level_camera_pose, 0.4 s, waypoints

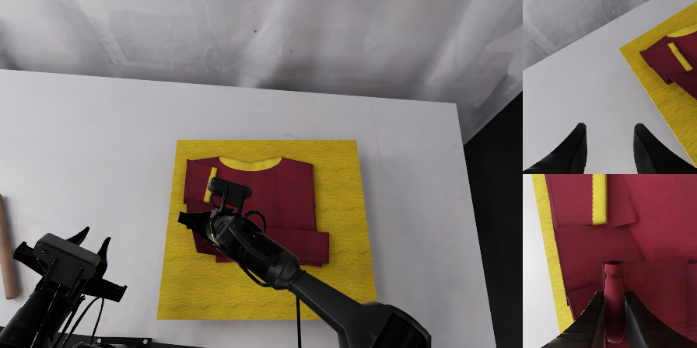R -105 735 218, -31 88 36, 91 39 -16, 12. L -280 582 143, 8 55 83, 85 40 -34, 31. Camera 899, 0 91 42, 100 0 0
R474684305469588536591539484012 L430646286508555583585540466031

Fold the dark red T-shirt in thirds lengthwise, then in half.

R465694305484592537597522487007
